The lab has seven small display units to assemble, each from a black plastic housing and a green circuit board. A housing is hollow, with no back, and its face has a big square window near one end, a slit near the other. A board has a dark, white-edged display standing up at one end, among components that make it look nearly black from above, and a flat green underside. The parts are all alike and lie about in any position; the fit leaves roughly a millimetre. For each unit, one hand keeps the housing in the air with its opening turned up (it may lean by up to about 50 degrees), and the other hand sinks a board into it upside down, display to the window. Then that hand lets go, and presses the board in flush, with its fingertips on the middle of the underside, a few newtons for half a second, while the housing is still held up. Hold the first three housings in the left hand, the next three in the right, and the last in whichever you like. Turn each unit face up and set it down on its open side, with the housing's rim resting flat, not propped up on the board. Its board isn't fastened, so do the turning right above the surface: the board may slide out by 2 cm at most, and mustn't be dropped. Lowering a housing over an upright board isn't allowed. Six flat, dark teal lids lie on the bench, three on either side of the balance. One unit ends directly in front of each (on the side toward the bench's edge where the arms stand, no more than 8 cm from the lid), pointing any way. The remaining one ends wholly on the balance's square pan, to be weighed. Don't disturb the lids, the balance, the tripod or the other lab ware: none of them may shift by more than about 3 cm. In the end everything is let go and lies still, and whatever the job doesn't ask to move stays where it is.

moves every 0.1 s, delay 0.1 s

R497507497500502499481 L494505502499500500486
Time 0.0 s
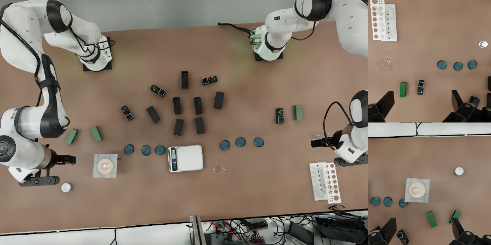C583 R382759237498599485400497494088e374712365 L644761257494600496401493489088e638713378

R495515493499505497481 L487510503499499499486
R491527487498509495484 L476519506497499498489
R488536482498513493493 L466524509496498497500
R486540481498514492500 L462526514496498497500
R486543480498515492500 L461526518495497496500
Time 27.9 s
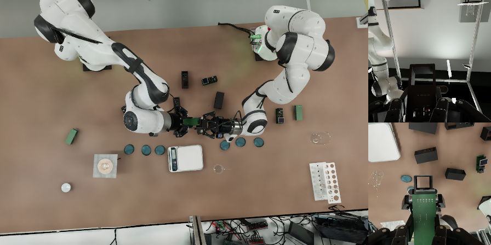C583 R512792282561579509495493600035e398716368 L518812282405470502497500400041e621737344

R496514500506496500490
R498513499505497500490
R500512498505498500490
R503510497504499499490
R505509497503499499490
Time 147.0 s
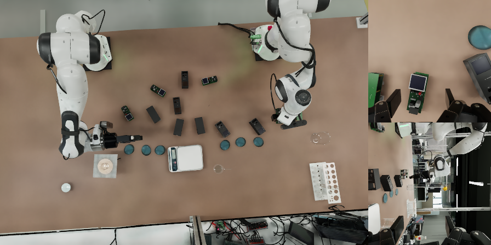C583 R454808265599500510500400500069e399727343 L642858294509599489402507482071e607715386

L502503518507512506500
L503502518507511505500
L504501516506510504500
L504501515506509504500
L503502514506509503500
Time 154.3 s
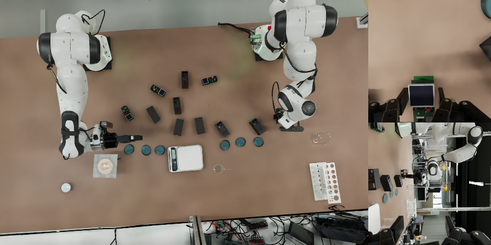C583 R454808265599500510500400500069e399727343 L646876295501600500400501503045e613722365

L500501502500500500460
L500501502500500500464
L500501502500500500464
L500501502500500500464
hold
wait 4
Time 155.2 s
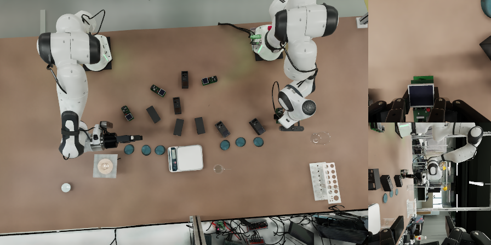C583 R454808265599500510500400500069e399727343 L646876296500600500400500503035e614721366

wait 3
L500500500
L500499500
L500492500
L500485500
L499471500
L497459499
L488454497504495503490
L480455497507492505490
L473464493512487506490
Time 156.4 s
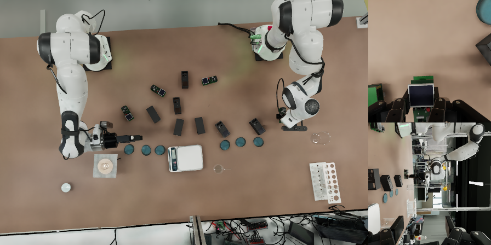C583 R454808265599500510500400500069e399727343 L647867295501600500400501503035e617717372

L470469486515484506490
L470473480518482504490
L471476476520480501490
L472480475522479500490
L473484474523479498490
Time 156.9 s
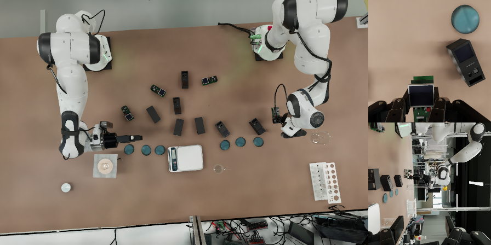C583 R454808265599500510500400500069e399727343 L634857293487598517402490484035e618716374

L474487475524480497490
L474489474524480496490
L473489475524480496490
L472489475524480495490
L470489476525481495490
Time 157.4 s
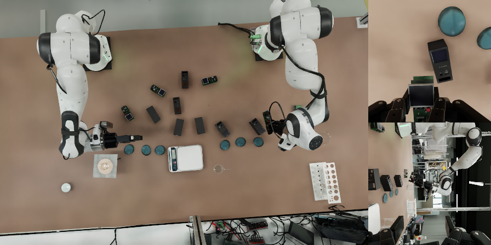C583 R454808265599500510500400500069e399727343 L621851287476590537410493458035e610725362

L469489476525481495490
L468490476525481495490
L468490477525481495490
L468491478525482495490
L467491480526482496490
